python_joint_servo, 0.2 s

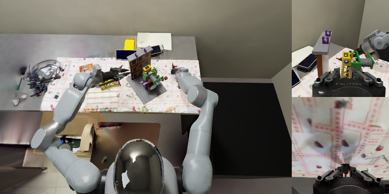R joints 35 75 -132 49 -24 2 0, 806 -255 10, 71 7 -70, -6 100 4, 16. L joints 3 -42 20 -85 -55 31 37, 636 78 247, 45 -80 -41, -86 -51 5, 24. Camera -1 -19 1221, 43 -1 -90, -2 -100 0
right.servo_j([0.612, 1.316, -2.297, 0.853, -0.420, 0.038, -0.006])
right.gripper.move(0.016)
left.servo_j([0.051, -0.730, 0.349, -1.488, -0.953, 0.546, 0.639])
left.gripper.move(0.024)

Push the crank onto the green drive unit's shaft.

right.servo_j([0.682, 1.296, -2.289, 0.930, -0.404, 0.048, -0.029])
right.gripper.move(0.000)
